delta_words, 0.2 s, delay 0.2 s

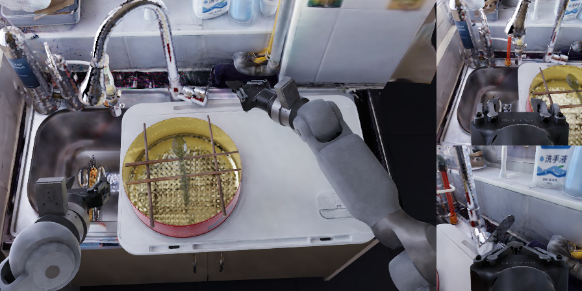R 25 1040 712, -64 42 64, 71 0 71, 0. L -258 895 386, -4 70 72, 100 0 6, 59. Camera 1095, 0 89 46, 100 0 0

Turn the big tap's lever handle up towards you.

R left 4 down 3 away 6 tipaway 0 L right 0 tipaway 0 open 1
